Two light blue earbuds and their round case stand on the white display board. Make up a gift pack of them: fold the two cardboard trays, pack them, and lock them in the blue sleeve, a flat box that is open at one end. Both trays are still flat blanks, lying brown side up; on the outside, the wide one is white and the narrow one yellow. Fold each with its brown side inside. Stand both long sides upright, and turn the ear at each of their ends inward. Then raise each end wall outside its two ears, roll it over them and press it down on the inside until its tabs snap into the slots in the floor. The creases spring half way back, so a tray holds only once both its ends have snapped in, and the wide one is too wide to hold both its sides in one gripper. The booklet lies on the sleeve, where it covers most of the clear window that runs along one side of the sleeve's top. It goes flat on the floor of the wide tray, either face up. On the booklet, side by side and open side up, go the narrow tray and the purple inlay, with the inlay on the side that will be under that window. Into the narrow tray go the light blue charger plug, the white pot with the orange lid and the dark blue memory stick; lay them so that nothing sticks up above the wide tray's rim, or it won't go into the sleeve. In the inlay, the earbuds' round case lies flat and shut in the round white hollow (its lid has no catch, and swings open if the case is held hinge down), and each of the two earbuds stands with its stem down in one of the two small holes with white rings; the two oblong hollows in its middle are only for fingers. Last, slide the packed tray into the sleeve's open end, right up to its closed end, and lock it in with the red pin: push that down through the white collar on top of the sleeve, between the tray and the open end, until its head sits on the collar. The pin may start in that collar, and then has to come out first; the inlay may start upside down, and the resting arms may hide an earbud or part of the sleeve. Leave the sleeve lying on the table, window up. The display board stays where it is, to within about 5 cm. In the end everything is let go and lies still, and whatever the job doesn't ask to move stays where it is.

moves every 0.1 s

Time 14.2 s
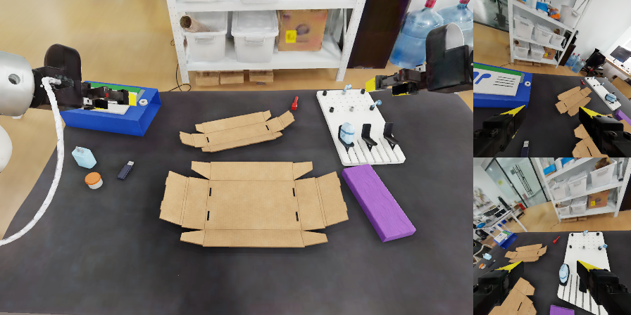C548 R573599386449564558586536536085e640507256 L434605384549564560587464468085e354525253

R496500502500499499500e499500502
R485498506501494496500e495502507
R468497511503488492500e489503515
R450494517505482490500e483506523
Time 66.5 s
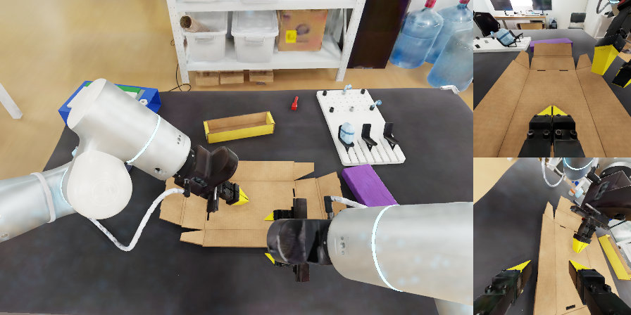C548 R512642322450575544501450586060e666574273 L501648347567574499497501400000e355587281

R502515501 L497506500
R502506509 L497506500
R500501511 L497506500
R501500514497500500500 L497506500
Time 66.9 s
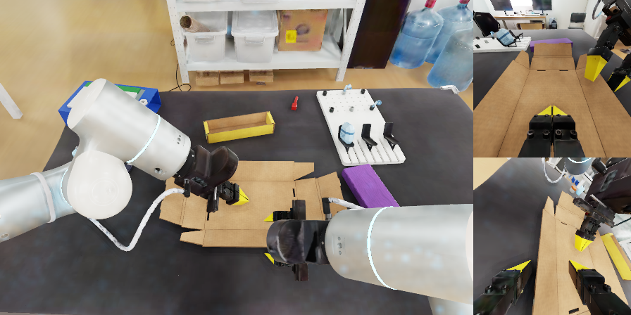C548 R512644324450575544501450587060e666577274 L501648347567574499497501400000e355587281

R501500515496500500500 L497506500
R502495520493501500500 L497506500
R502490523490501500500 L497506500
R501486526489501500500 L497506500
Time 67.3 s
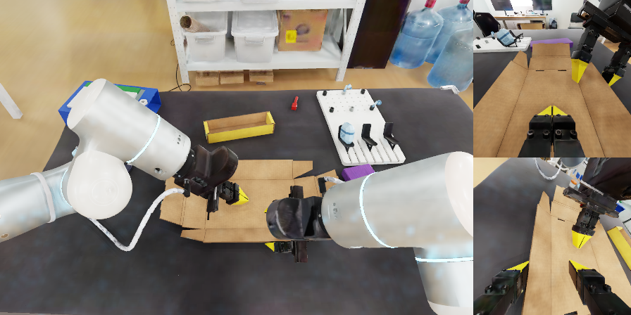C548 R513645331450581532500464593060e663573276 L501648347567574499497501400000e355587281

R500484525488501500500 L497506500
R499490514486501500485 L497506500
R499494504485501500485 L497506500
R498499498485500501477 L497506500
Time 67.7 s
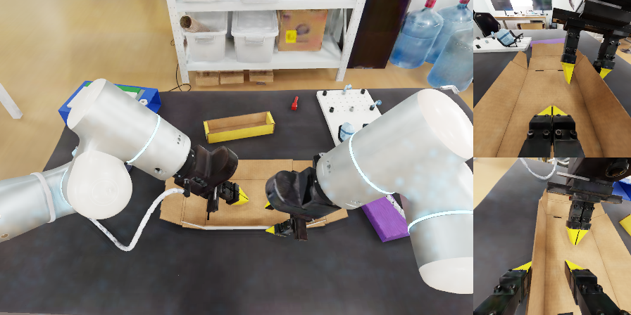C548 R513644333451586513501486599043e659566279 L501648347567574499497501400000e355587281

R498501498486500501485 L497506500
R497503499490501501482 L497506500
R496503500495500501489 L497506500
R498505498497500500494 L497506500
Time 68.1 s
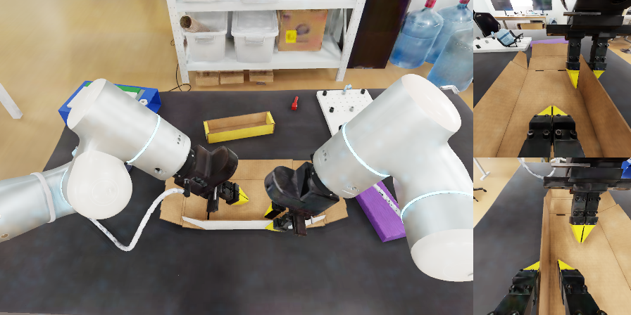C548 R513646333450587502501498600023e658567281 L501648347567574499497501400000e355587281

R499505499 L497506500
R499502498498500500484 L497504500
R500501497499500500484 L497502500
R500499497500500501492 L497500500
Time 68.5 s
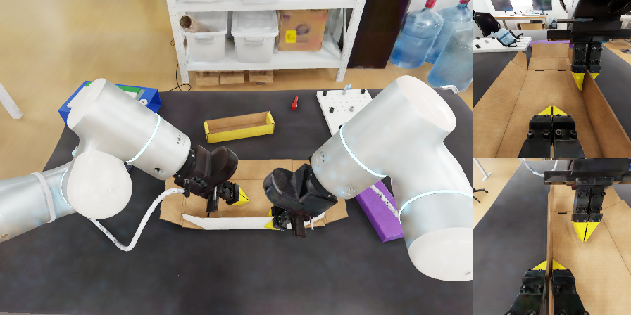C548 R513648332451587500501500600005e657567281 L501648347567574499497501400000e355587281

R500500495 L497498500
R501501496 L498497500
R501500497499501500495 L499498501
R501500499500501500495
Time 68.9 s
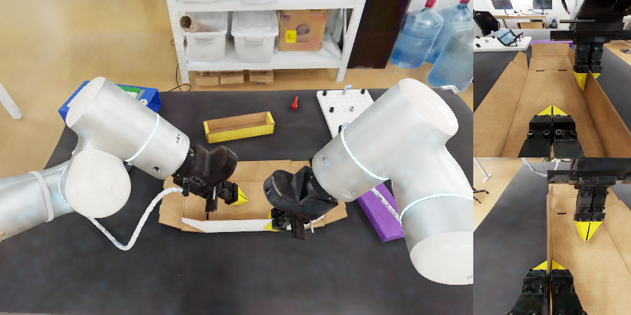C548 R512648331450586500501500600003e658568281 L501647347567574499498500400000e355586281

hold
hold
hold
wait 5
L486482499500498500500
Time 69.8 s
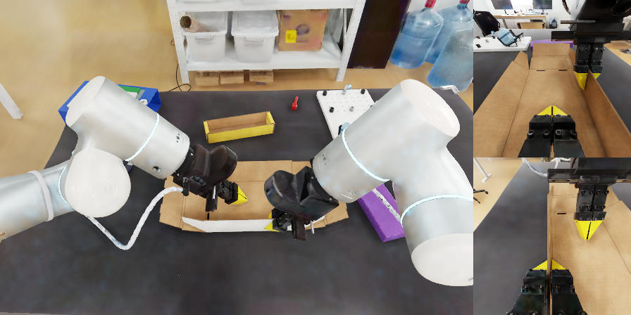C548 R513648330450586501501500600003e658568281 L500646347567574498498500400000e354584280

L472463498500496500500
L466465494501497506514
L467479488501498513509
L473490481501500518516
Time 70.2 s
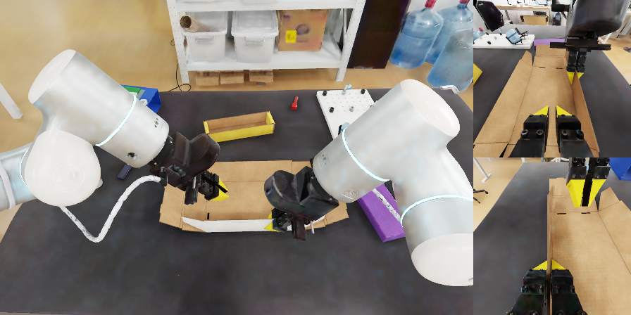C548 R513648330450586501501500600003e658568281 L490637344561579500503498400010e349573275

L476492479502501520509
L478494479502501520517
L478494479502502520512
L478494479502502520517
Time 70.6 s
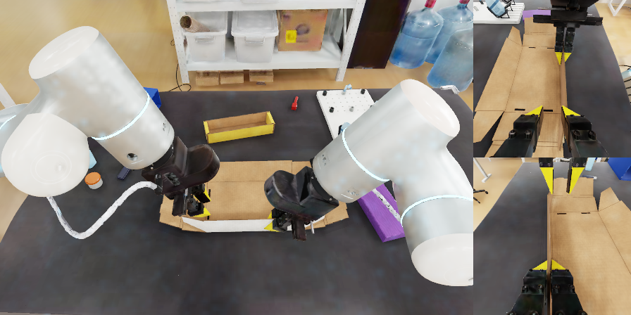C548 R513648330450586501501500600003e658568281 L479637335534594499503498400031e352553272

L479493479502501520511
L489509490501501512506
L499525501501502504500
L500525502
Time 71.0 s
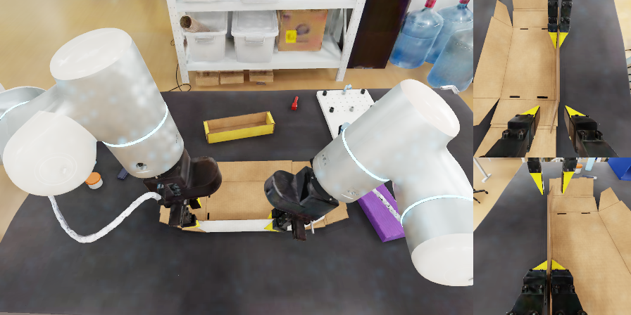C548 R513648330450586501501500600003e658568281 L475640332520598501502500400039e355546273

L500514509
L501502522
L501499530
L502498531
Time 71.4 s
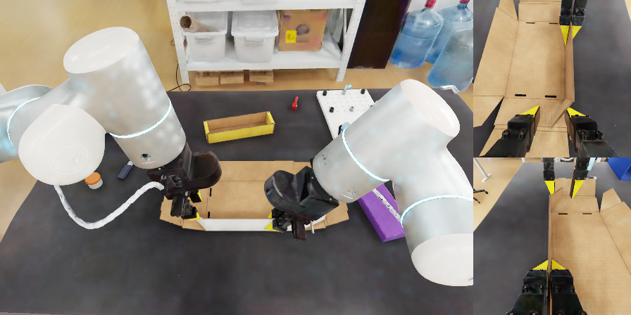C548 R513648330450586501501500600003e658568281 L475642340520598500501500400039e357549276

L502486534
L501475536
L502477541
L503486542
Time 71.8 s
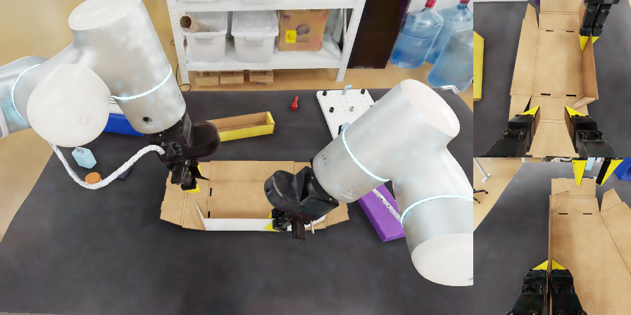C548 R513648330450586501501500600003e658568281 L474636351520598500501499400039e361550279

L503495540
L503498527
L503501528
L502504532
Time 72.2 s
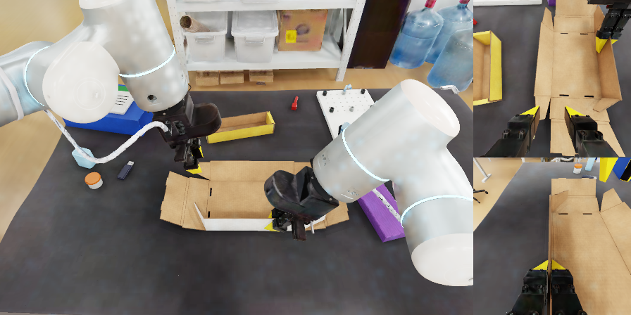C548 R513648330450586501501500600003e658568281 L474634363521598500501500400039e365552283

L502505534
L502519516
L503532499
L502537490
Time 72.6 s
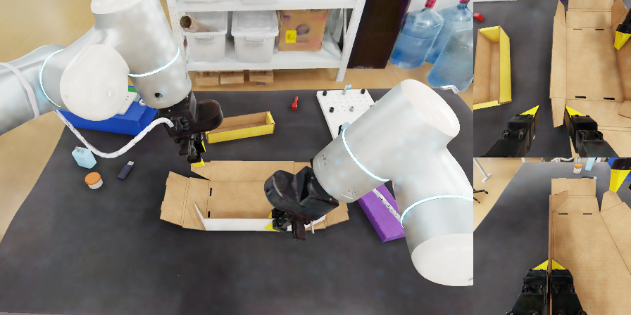C548 R513648330450586501501500600003e658568281 L475640371521598501502501400039e368557287

L500522483
L500505479
L501494478
L500492478
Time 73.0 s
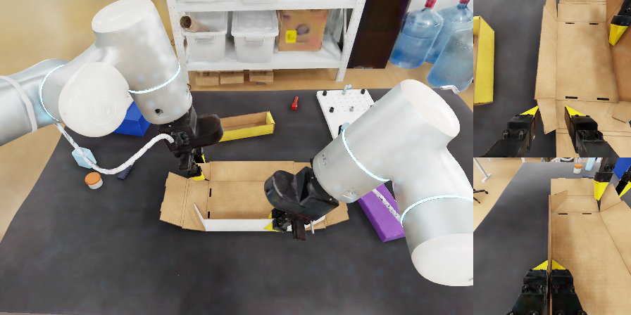C548 R513648330450586501501500600003e658568281 L475642364521598500502499400039e366557285

L500493478
L499493478
L489494489498506497510
L479495499495512494510
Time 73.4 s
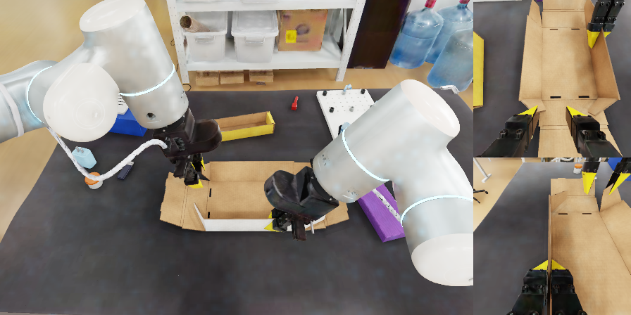C548 R513648330450586501501500600003e658568281 L474639357523597496493498400046e362555282

L470498508493511493516
L468499512493510493511
L472499512494509493516
L477499511495507494511
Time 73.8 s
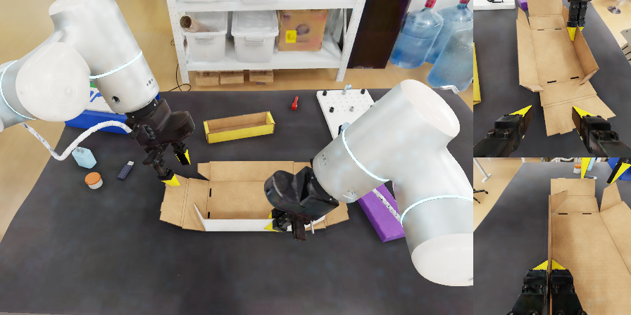C548 R513648330450586501501500600003e658568281 L464638360530594483476490403066e359558280

L482500508495506495507
L490500505497504497500
L492500505498503498511
L493500502498504498510
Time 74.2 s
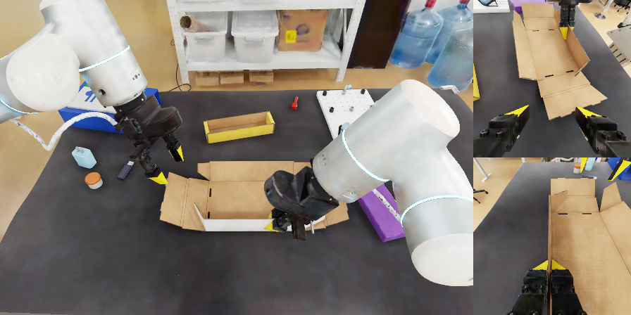C548 R513648330450586501501500600003e658568281 L459637361533592477469487406074e358560281

L493500504498503497506
L494500503498503498500
L494501503498503498500
L495501503499503498500
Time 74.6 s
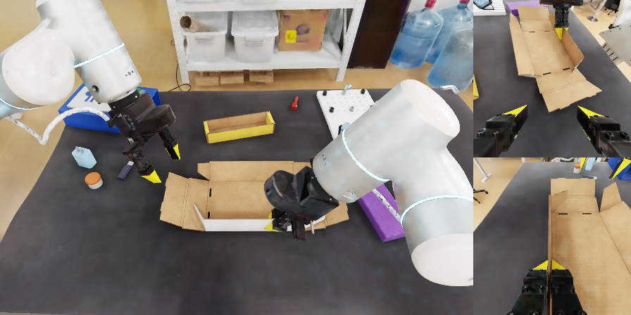C548 R513648330450586501501500600003e658568281 L456637362534590473464486408079e359561281

L495500503499502498500
L495500501498502498500
L497501501
L499502502
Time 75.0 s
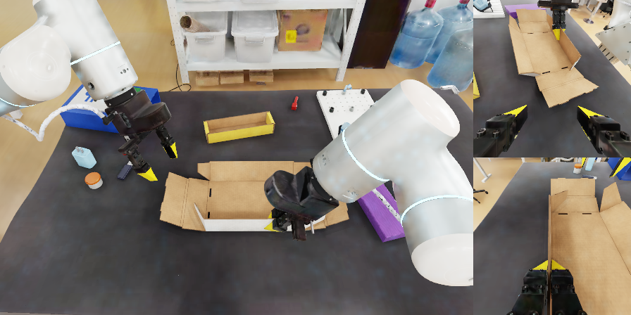C548 R513648330450586501501500600003e658568281 L455636363535589470462485409079e359562282

L501502500
L501502499
hold
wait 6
L504514503499503499500
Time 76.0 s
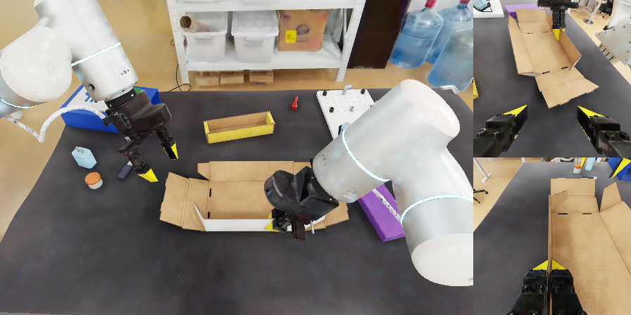C548 R513648330450586501501500600003e658568281 L455637363535589470460485409079e359563282

L508528506497505498500
L507526504497503499500
L517516503
L528505504500501501500
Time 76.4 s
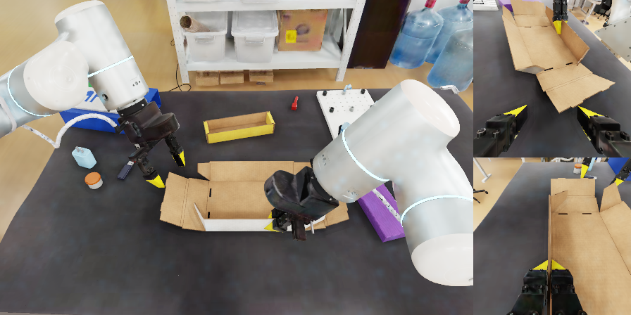C548 R513648330450586501501500600003e658568281 L459645364535588467457483411079e364568286

L535499504500504503500
L538496502500507504500
L535492499501511507505
L532490495502514510505
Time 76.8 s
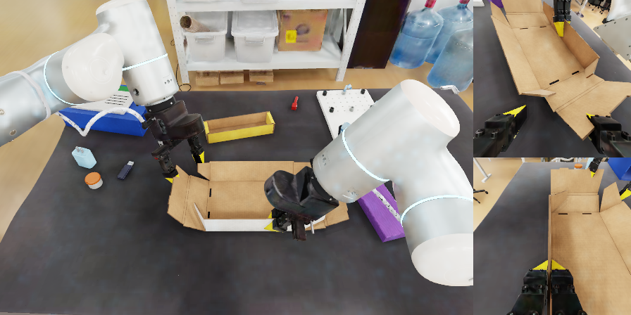C548 R513648330450586501501500600003e658568281 L470645364524590463449479416082e374567293

L527488489503513509500
L523488483504511506500
L518489482503506508491
L518489483502503511491
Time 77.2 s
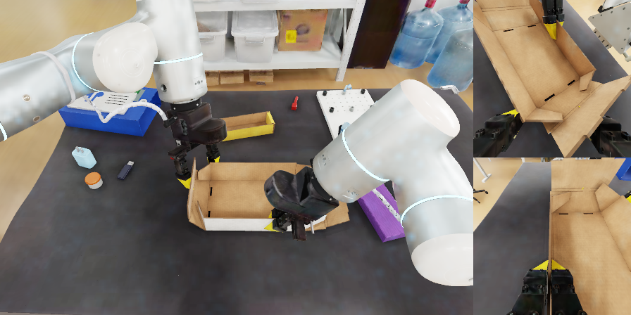C548 R513648330450586501501500600003e658568281 L476642359511593465443477421081e382562296

L519487491502496512486
L521486495501490512490
L516491498499486509489
L513495501498483506494
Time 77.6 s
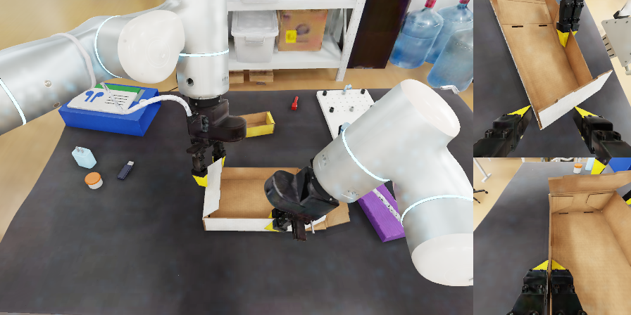C548 R513648331450587501501500600003e658567281 L482638358501594466462469413065e390557298

L510498501498481504492
L511498498499482503494
L506500498501482503494
L502502499502481503500
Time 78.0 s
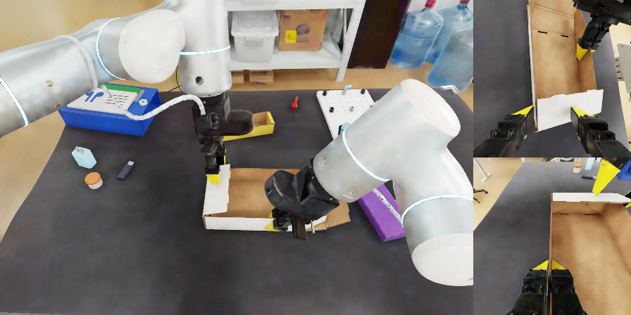C548 R513648331450587501501500600003e658567281 L486637358507594467490468406058e390557298

L498503499501481503500
L496503499501481503500
L495504500503481503500
L493504499505482504500
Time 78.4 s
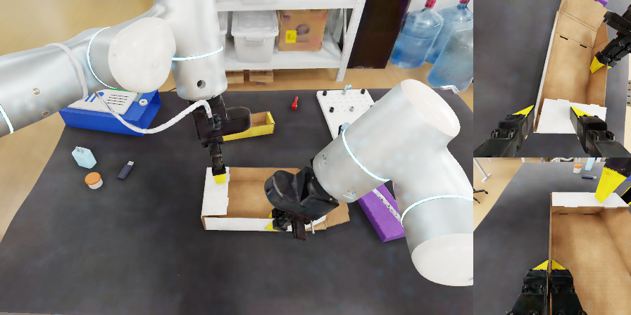C548 R513648331450586501501500600003e658568281 L486638359512596474519472406057e385556295

L491505499507483505504
L490505499508483505500
L490505498507483505507
L489505498507483505505
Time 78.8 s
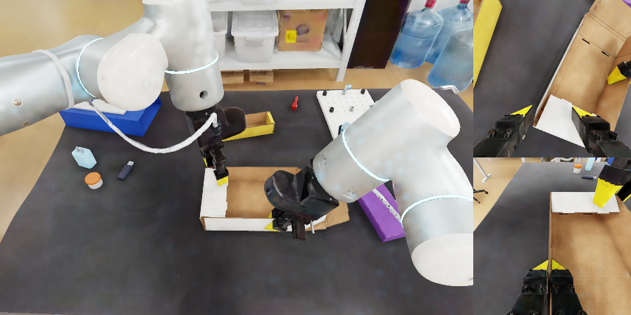C548 R513648330450586501501500600003e658568281 L485639359512598485541482411062e380553292

L490506497506483506500
L491506495504483506500
L492506494503482505500
L493506494502482505500
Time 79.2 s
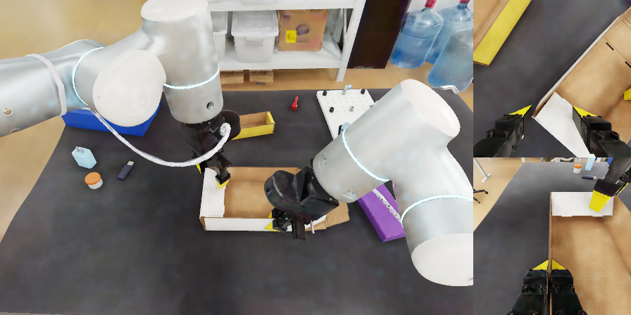C548 R513648330450586501501500600003e658568281 L483641358508600495565491424064e378549290

L493507493501482505491
L495507492501482504491
L498506491501481503483
L499506491501482502488
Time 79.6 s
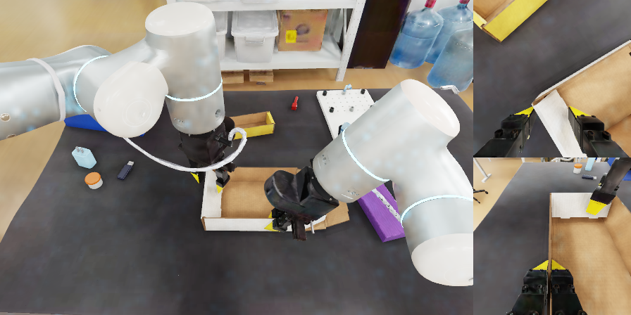C548 R513648330450586501501500600003e658568281 L482644355504600498586495449048e378546289

L499504494500490501493
L498504494500491501488
L498503495500488501489
L498503494500490501494
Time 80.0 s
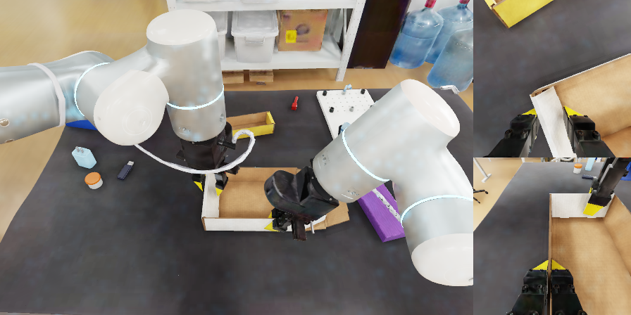C548 R513648330450586501501500600003e658568281 L482645353504600498592496461035e378546288

L498502496501493501500
L497502498501490501465
L496502498500487502465
L497501498500486501478
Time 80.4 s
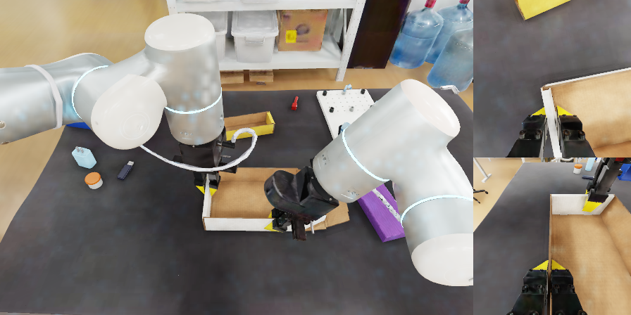C548 R513648330450586501501500600003e658568281 L481646353503600500597497477012e378544288

L500500496500486501489
L499501496500486501489
L499501496500486501490
L499501496499492500491
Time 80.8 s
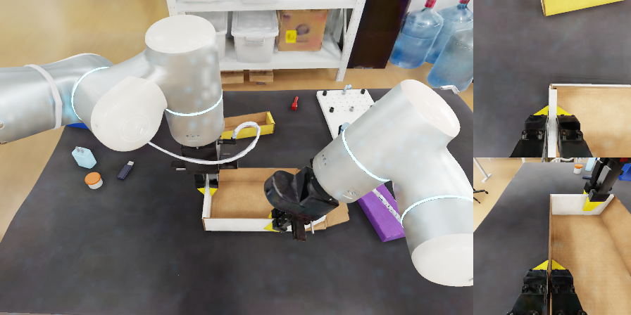C548 R513648330450586501501500600003e658568281 L480646352502600501600498498009e378543287

L499501496
L500501497
L500501498
L500501498
L500501498
L500501498
L500501498
L500501498
L500501498
L500501498
L500501498
R501500501500500500514 L500501498
R501500501500500500514 L500501498
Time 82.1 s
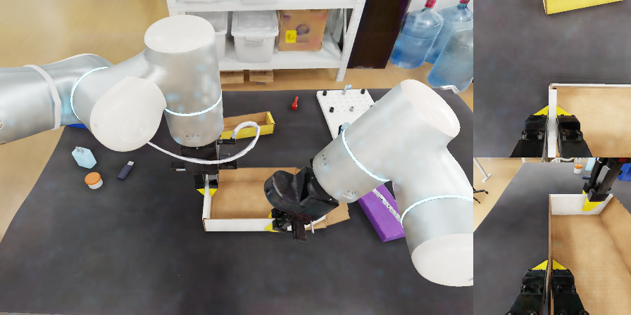C548 R513648330450586501501500600010e658568281 L480646352502600500600498500009e378543287

R501500501499500500510 L500501498
R501501501
R500500501
hold
